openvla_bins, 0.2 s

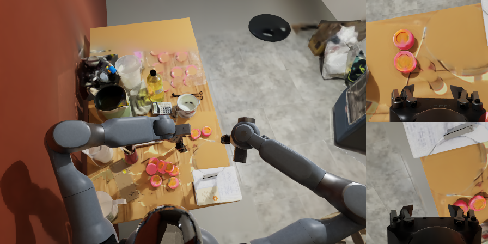R 222 92 1081, 4 16 99, -99 -11 6, 67. L 12 108 1191, 30 29 91, 8 94 -33, 69. Camera 1146, 1 -50 -87

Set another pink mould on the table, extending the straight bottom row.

128 128 128 128 128 128 168 109 161 104 145 114 114 173
